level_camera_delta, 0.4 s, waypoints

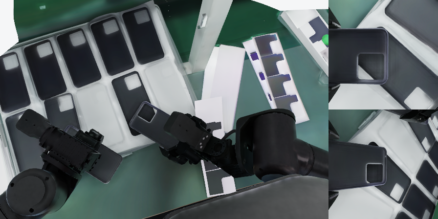R 19 779 117, -54 77 34, 52 -2 86, 79. L -193 777 64, -5 100 3, 52 0 86, 79. Camera 865, 0 97 23, 100 0 0

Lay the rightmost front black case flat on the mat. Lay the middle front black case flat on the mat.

R497501421499444501487 L490503413500444499487
